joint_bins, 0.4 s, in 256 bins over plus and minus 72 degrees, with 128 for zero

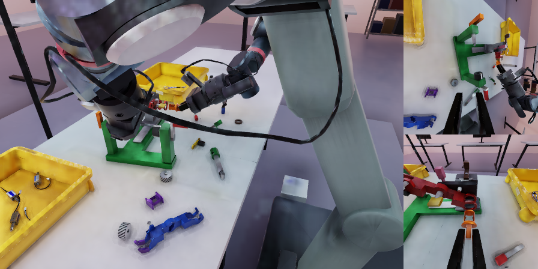R joints -36 -46 76 -115 41 69 9, 325 -108 91, 84 16 -51, 16 -99 -3, 9. L joints -15 99 -27 -128 100 24 59, 286 217 206, 26 -56 -79, 1 -81 58, 20. Camera -87 676 538, 33 -77 -54, -92 -39 -1

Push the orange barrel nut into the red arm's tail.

125 128 126 127 122 128 126 0 128 128 128 128 128 128 128 113
